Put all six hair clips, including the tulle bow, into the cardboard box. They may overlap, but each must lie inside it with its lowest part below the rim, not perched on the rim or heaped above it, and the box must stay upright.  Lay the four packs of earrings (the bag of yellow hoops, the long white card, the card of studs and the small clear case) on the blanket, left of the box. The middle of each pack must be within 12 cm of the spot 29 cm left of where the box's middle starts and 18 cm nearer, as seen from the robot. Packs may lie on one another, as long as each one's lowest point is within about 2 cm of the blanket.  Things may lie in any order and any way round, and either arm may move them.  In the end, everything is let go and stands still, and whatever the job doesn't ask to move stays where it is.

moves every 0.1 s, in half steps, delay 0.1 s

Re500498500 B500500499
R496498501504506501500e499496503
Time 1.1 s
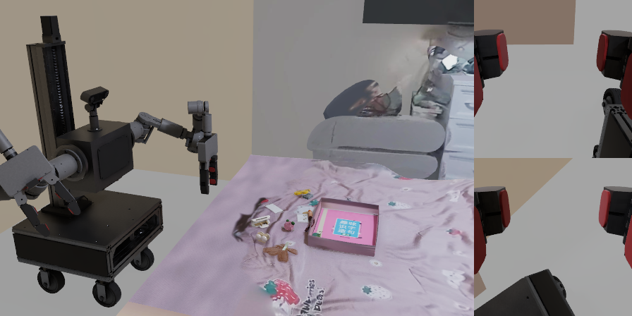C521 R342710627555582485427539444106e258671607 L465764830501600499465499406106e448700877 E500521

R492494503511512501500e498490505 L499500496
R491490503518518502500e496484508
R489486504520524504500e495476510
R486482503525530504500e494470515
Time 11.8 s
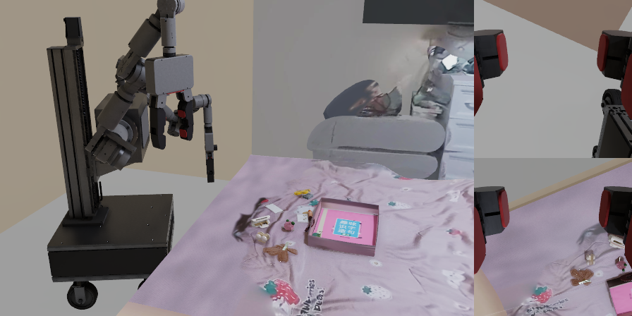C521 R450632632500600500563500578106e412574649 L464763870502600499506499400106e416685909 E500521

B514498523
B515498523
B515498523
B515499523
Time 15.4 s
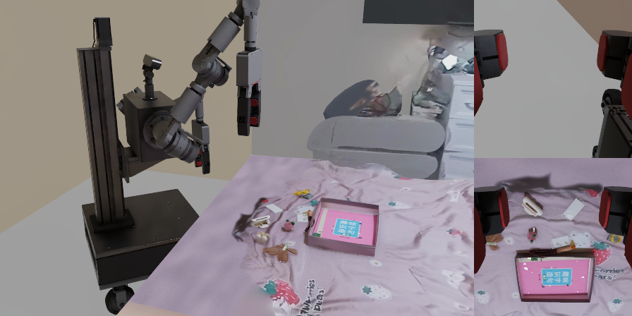C521 R515632670500600500534500594106e473574675 L450763900502600500538499408106e392685921 E500521

hold
hold
E240586
E240586
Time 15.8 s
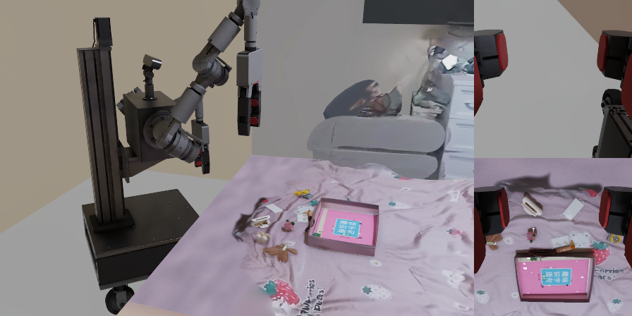C521 R515632671500600500533500594106e474574675 L450763900502600500539499408106e392685921 E488525

E284542
E353508
E424501
E480500
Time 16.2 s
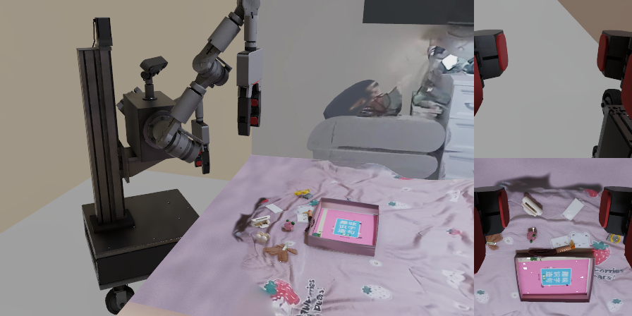C521 R515632671500600500533500594106e474574675 L450763900502600500539499408106e392685921 E451538

hold
hold
R505502502502498499500e502500499
R522510507502492499500e509502500
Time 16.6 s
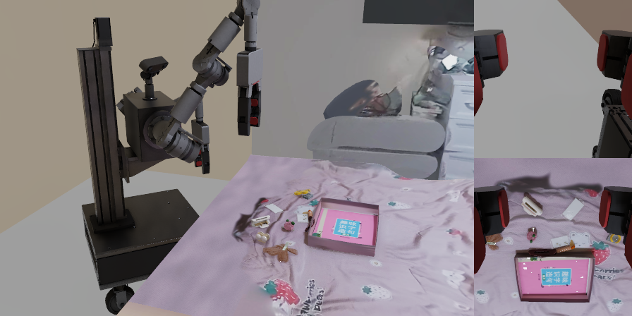C521 R515632671500600500533500594106e474574675 L450763900502600500539499408106e392685921 E448538

R542522512502482499500e520508503
R561536517502472499500e528512506
R577550522504464498500e531514508
R587562529504458498500e537518510
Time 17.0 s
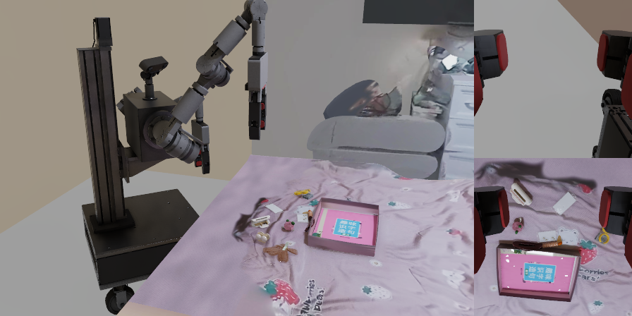C521 R528639674501600502514498599106e479577676 L450763900502600500539499408106e392685921 E448538

R593574530501454497500e541522514
R595588534499448498500e544526515
R592598537497444499500e549532515
R589606539497442499500e548536518
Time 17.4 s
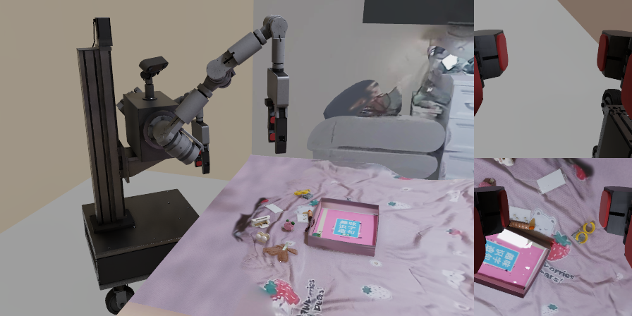C521 R547657682501600503476497597106e488582679 L450763900502600500539499408106e392685921 E448538

R581610541497440499500e546536519
R572612546496440500500e544538520
R562608549496442500500e542538519
R552600547497444499500e534534518
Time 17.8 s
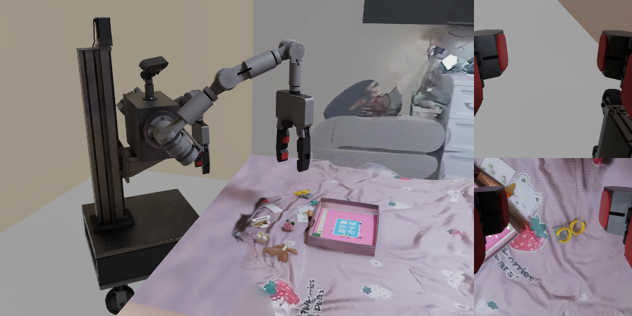C521 R561677690501600501441499581106e495589682 L449763900502600500539499408106e392685921 E448538

R541588544499450498500e526530516
R530572541499460498500e521526514
R521552532499470498500e517520511
R513530520500482500500e513514507
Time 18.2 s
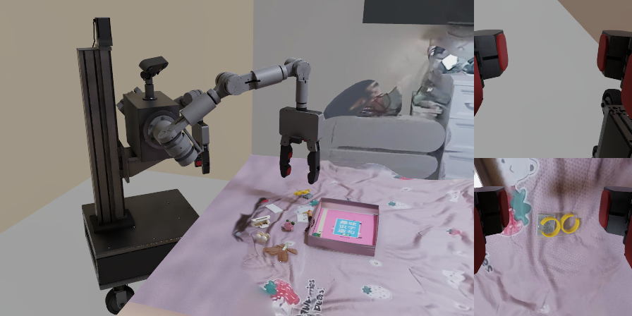C521 R569696700501600501416501555106e501595685 L449763900502600500539499408106e391685921 E448538

R505510506500494500500e508508503
hold
hold
hold
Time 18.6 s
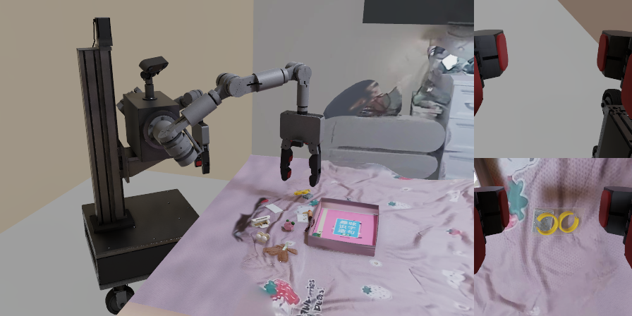C521 R570698701501600501415501552106e502596686 L449763900502600500539499408106e391685921 E448538

hold
R500502500500500500460
R500504500500500500460
R500502500500500500460
R500502500500500500460
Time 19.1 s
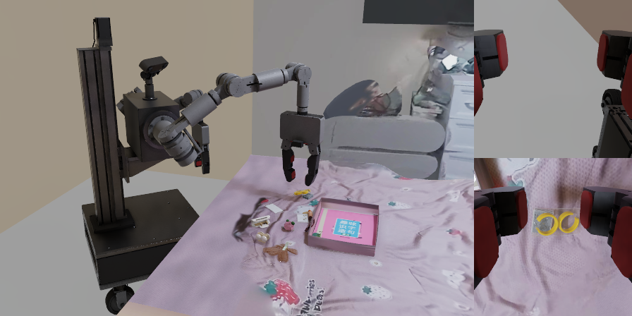C521 R570698701501600501415501552010e502596686 L449763900502600500539499408106e391685921 E448538

R500500500500500500496
R500500500500500500473
hold
hold
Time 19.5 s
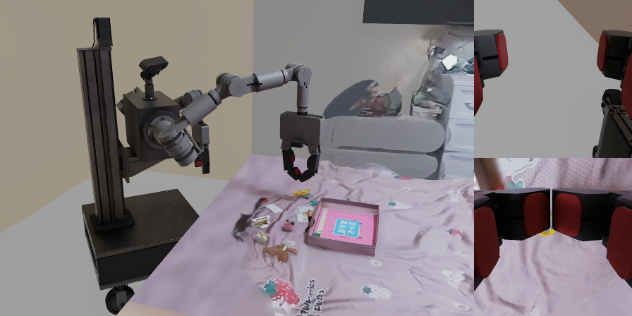C521 R570699701501600501415501552002e502596686 L449763900502600500539499408106e391685921 E448538

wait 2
R502512499e503502501
R506550499e504504500
R507588496498502501500e510508497
R501608493e512512496
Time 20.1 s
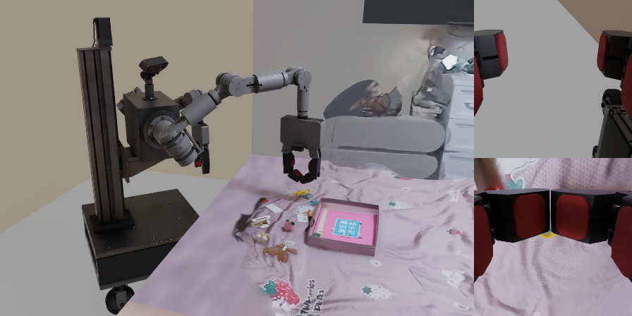C521 R571705701501600500415501552001e502596686 L449763900502600500539499408106e391685921 E448538

R496600493501502502500e509508495
R495566494e508506498
R499526498e504502498
R500504500
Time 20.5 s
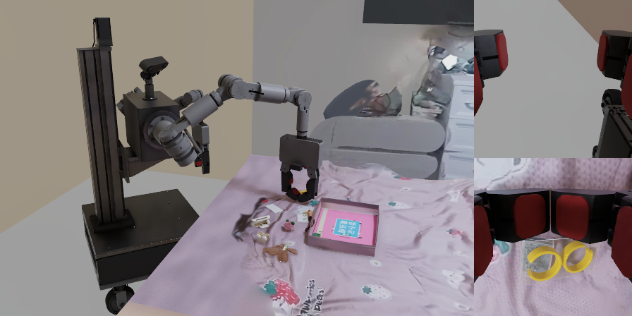C521 R569723699499600500415499553001e504598685 L449763900502600500539499408106e391685921 E448538

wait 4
R501500502
R501502502
R503504501
R503504501
R500504500
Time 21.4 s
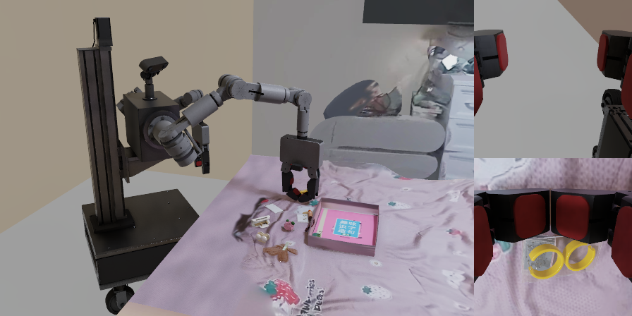C521 R570723699500600500415500553001e504598685 L449763900502600500539499408106e391685921 E448538

hold
R500502500
R500504500
hold
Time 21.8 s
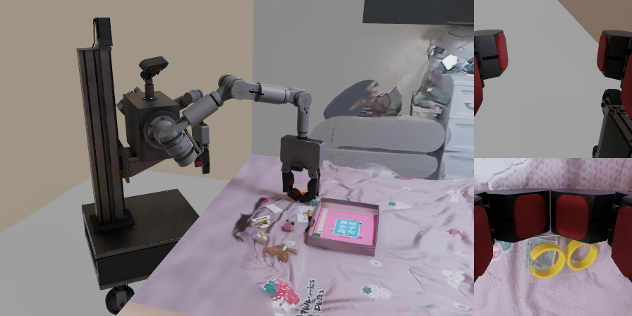C521 R571724700500600500415500553001e504598685 L449763900502600500539499408106e391685921 E448538

R501502502
R500504500
R500500500
R500500500
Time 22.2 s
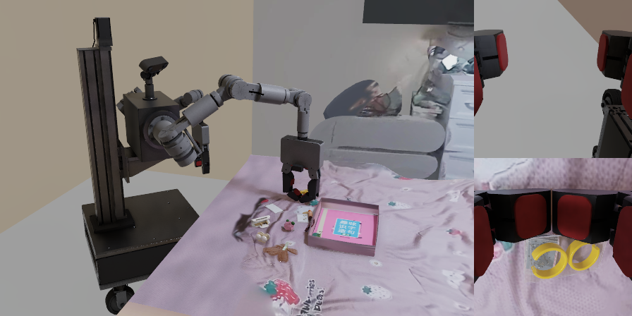C521 R571724700501600500416500554001e504598685 L449763900502600500539499408106e391685921 E448538

R499498498
R498496501
R498496501
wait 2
R500496500
R502492499
R506494511
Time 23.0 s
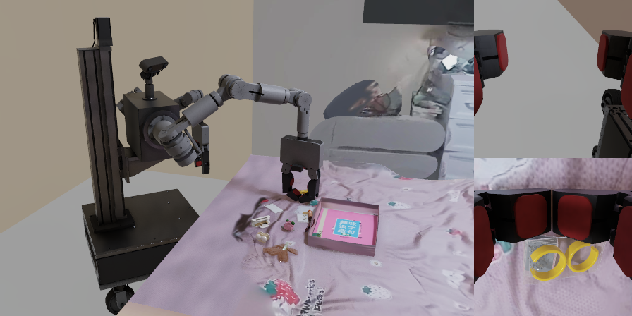C521 R570724699500600500416500554001e504599685 L449763900502600500539499408106e391685921 E448538

R511496521500496500500
R510500524
R507500517
R508500519500496500500
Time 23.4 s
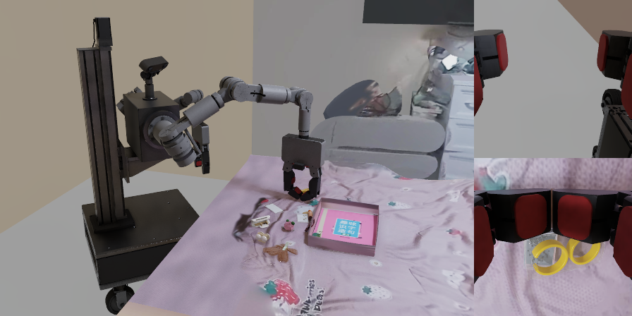C521 R572724703500600500415500552001e506601687 L449763900502600500539499408106e391685921 E448538

R510498524
R511500526500496500500
R507500517
R507500517498496501500
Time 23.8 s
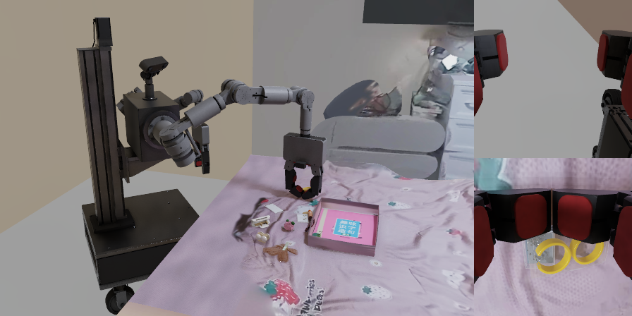C521 R574723707500600500413500550001e508605690 L449763900502600500539499408106e391685921 E448538

R509498522498494501500
R511500526
R508500519
R507500517501496497500
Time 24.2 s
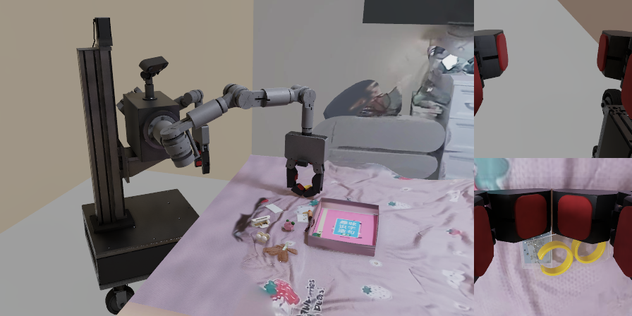C521 R577723712500600500412500548001e510609693 L449763900502600500539499408106e391685921 E448538

R509498522503494496500
R512498527502496495500
R509498518
R508498519501496497500
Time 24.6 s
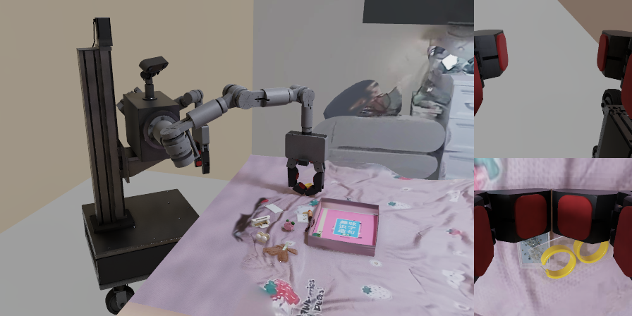C521 R579724717503600501411503545001e510610695 L449763900502600500539499408106e391685921 E448538

R510498524503496496500
R513496525502496495500
R509498518
R508498520501496497500
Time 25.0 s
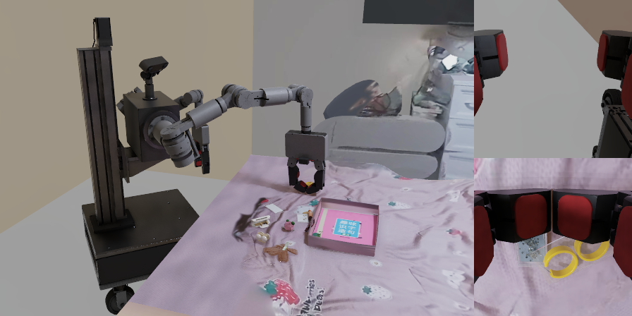C521 R581723721506600502410504543001e509610697 L449763900502600500539499408106e391685921 E448538

R510498524502496495500
R513498525502496495500
R510496519
R500494500
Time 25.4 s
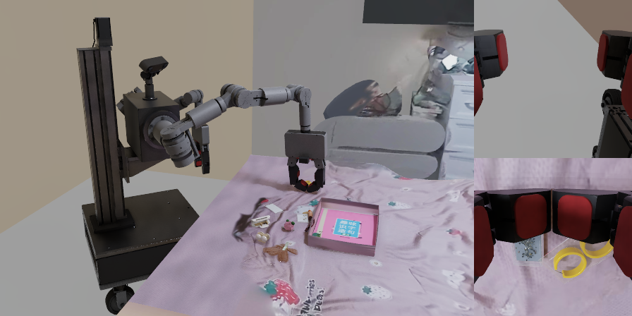C521 R583723726509600503409507541001e508609698 L449763900502600500539499408106e391685921 E448538

R493494488
R494462489502500499500
R499430498
R501418502502498495500
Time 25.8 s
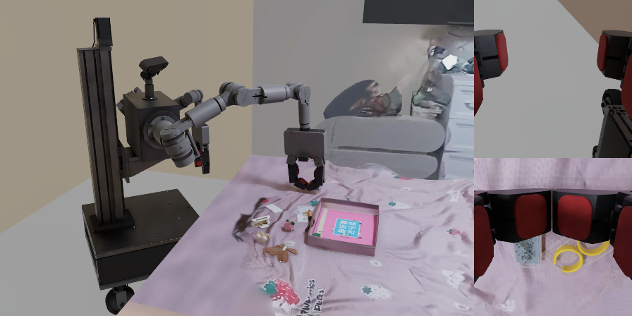C521 R582716724509600503409507540001e506606697 L449763900502600500539499408106e391685921 E448538

R501420502501498493500
R499420498503500492540
R500420500503500492540
R501452502502500495540
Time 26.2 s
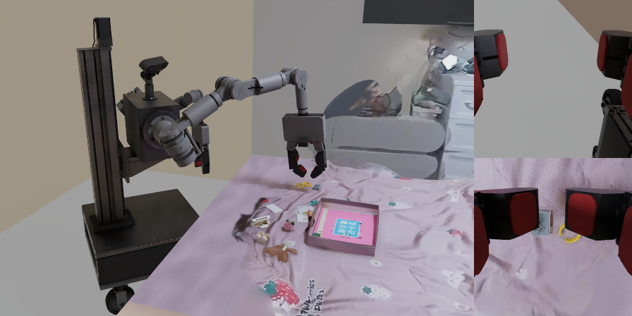C521 R582699724514599505409511540046e503601696 L449763900502600500539499408106e391685921 E448538

R500486500502500499540
R500498500500500500540
R498498501500500500534
R500498500500500500534
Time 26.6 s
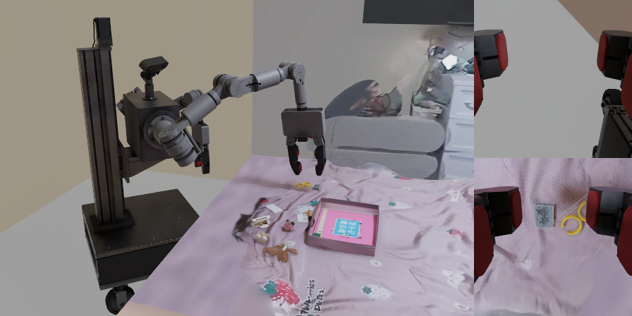C521 R582698724515599506409512540096e501599695 L449763900502600500539499408106e391685921 E448538

R500498500500500500512
hold
hold
R499498494500502500500e499496498
R491494478498506501500e493486490
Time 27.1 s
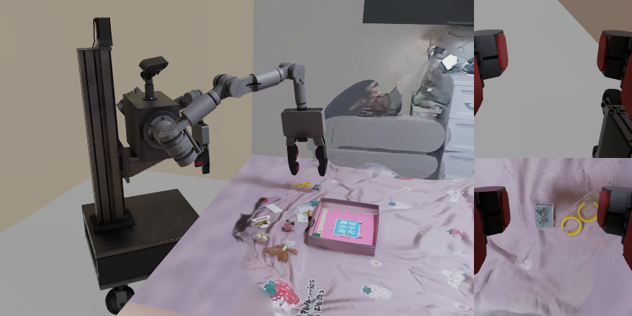C521 R582698724515599505409512540106e500597694 L449763900502600500539499408106e391685921 E448538

R479488457497514504500e481472481
R468482435497520504500e471458470
R455482418497524504500e456446460
R443482408498528505500e448442453
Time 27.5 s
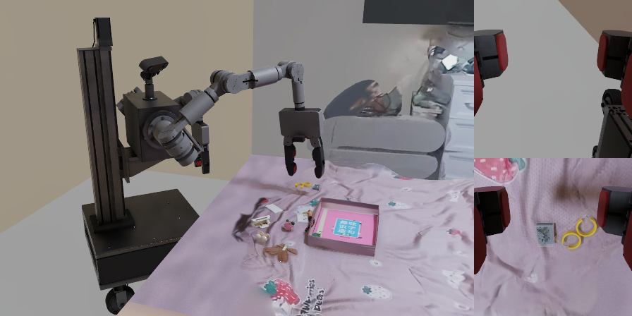C521 R575695712512599502415510551106e495591689 L449763901502600500539499408106e391685921 E448538

R431486403498530505500e442444449
R417492401499532507500e435446446
R408498406501532506500e433452445
R404504412502532508500e433458445
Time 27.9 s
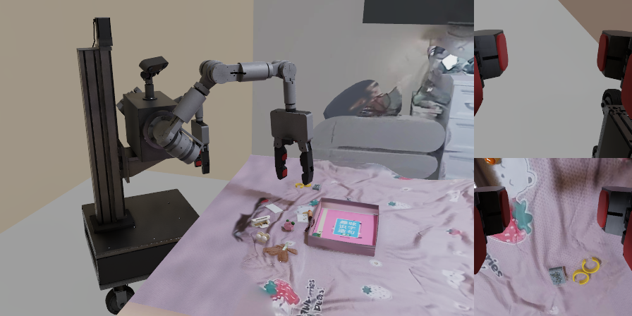C521 R561694693508600498427507567106e485582680 L449763901502600500539499408106e391685921 E448538

R405508426502528508500e438468447
R411512438502526508500e443474451
R423512452504520507500e450482461
R440510468503514505500e460486471
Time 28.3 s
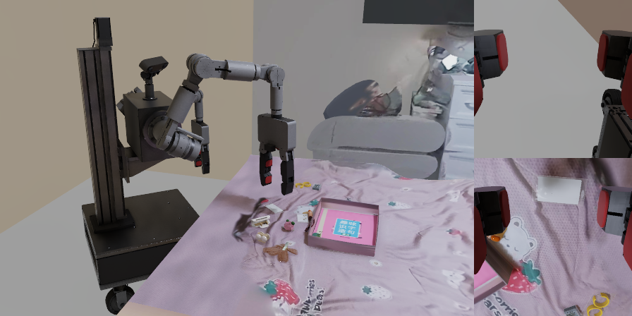C521 R540697677501600499443502582106e472575670 L449763901502600500539499408106e391685921 E448538

R463506481501510502500e475492482
R487502493e489496492
hold
hold
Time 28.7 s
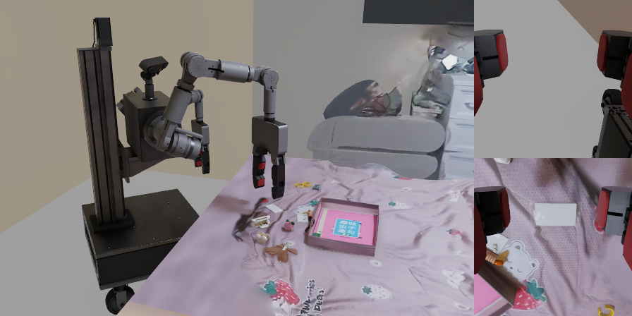C521 R535698674500600499446501584106e468574666 L449763900502600500539499408106e391685921 E448538

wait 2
R502510504501500502460
R505522504501500502460
R505520502500500500460
R506520503500500500460
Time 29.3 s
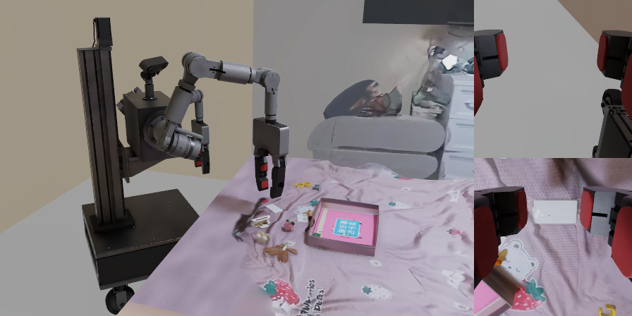C521 R536700675500600500446500584040e469574666 L449763900502600500539499408106e391685921 E448538

R507524505500498500488
R505520504500500500473
R504518503
R506522503
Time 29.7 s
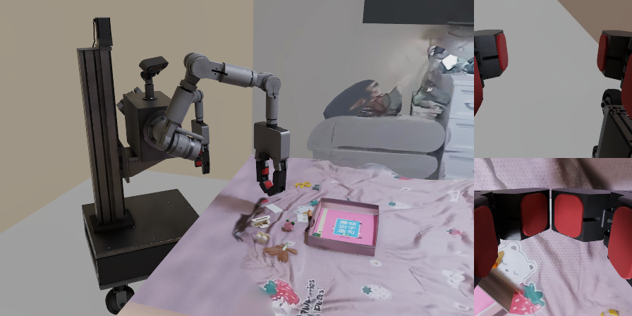C521 R537705676500600500446500584001e471575667 L449763900502600500539499408106e391685921 E448538

R506520503
R505520504
R505524504
R504518503
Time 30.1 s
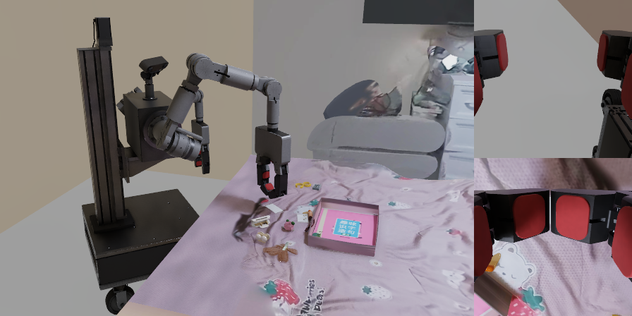C521 R538710677500600500446500584001e474576668 L449763900502600500539499408106e391685921 E448538

R505520502
R506524503
R505520504
R504520503
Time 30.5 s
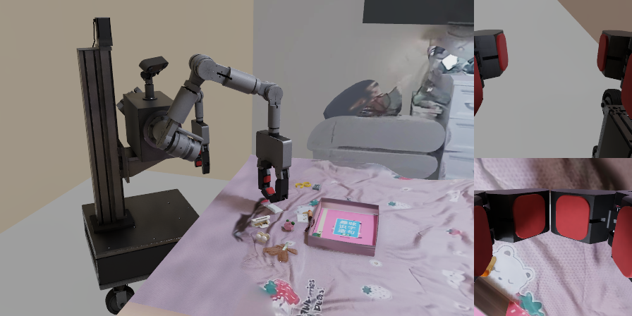C521 R539714678500600500446500584001e476577669 L449763900502600500539499408106e391685921 E448538

R503524501
R501520502
R500518500
R500520500
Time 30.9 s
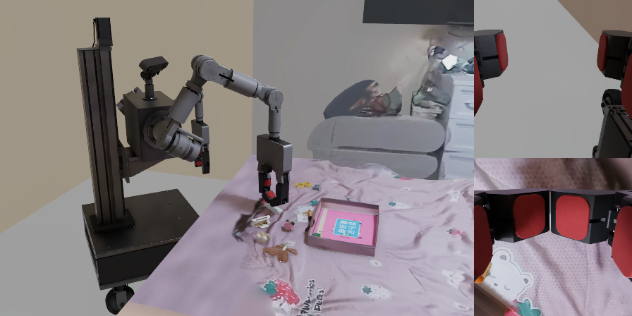C521 R540718678500600500446500584001e478578669 L449763900502600500539499408106e391685921 E448538

R500522500
R500520500
R500516500
R500514500
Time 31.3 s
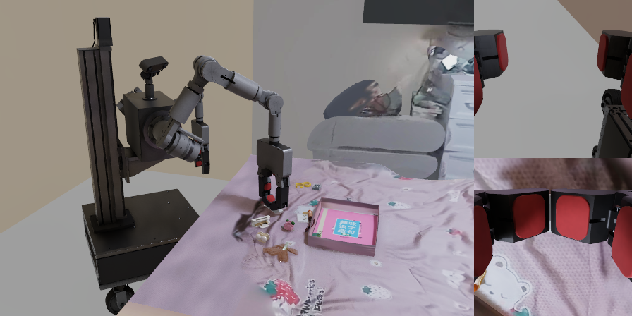C521 R540723678500600500446500584001e480578670 L449763900502600500539499408106e391685921 E448538

R500506500
hold
R505500509
R512500519
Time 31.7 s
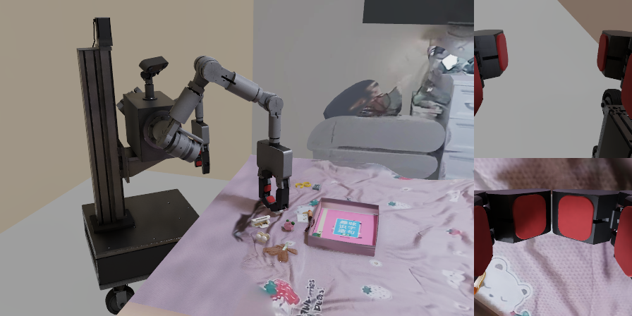C521 R540723678500600499447501585001e481579671 L450763900502600500539499408106e392685921 E448538

R517502523
R517502523
R517502523
R515502524
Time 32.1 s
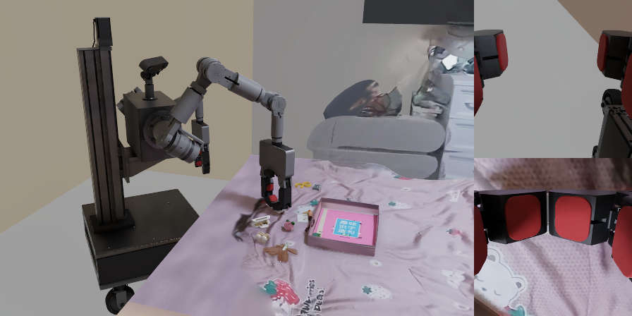C521 R543724681500600499447500585001e483580673 L450763900502600500539499408106e392685921 E448538

R515500524
R516500521
R517502523
R517502523
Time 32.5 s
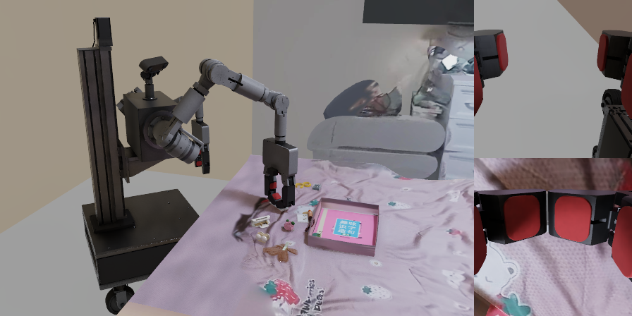C521 R547724687500600499447501585000e487582676 L450763900502600500539499408106e392685921 E448538

R515500524
R515502524
R515502524
R517502523
